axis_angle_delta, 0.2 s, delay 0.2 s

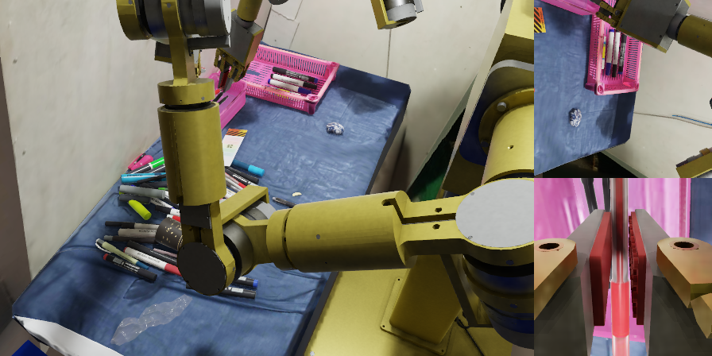R 655 -133 101, 31 4 -95, -94 17 -30, 8. L 530 135 409, 28 -74 -61, 11 -61 79, 82. Camera 119 747 865, 29 -61 -74, -91 -43 0

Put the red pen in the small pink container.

right position: 0.3 -0.1 -0.3; rotation: -0.85 0.45 -0.27 0.2; gripper: 0.5
left position: 0.0 0.0 0.0; gripper: 8.3
